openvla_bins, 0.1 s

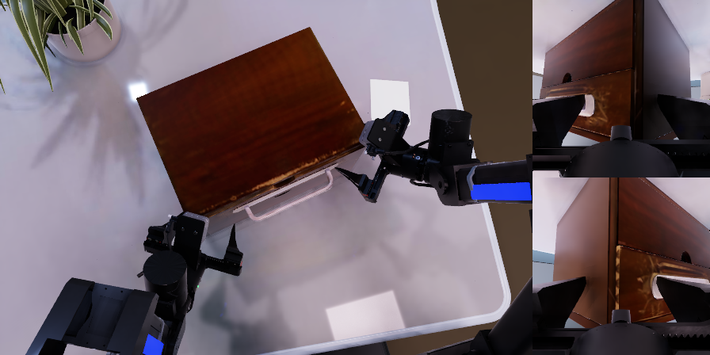R 161 -54 801, -78 -24 58, -43 87 -22, 90. L -106 84 767, 25 -68 69, -96 -26 10, 90. Camera 917, 0 -25 -97

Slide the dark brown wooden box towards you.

133 125 131 129 132 130 142 118 127 132 125 120 121 255
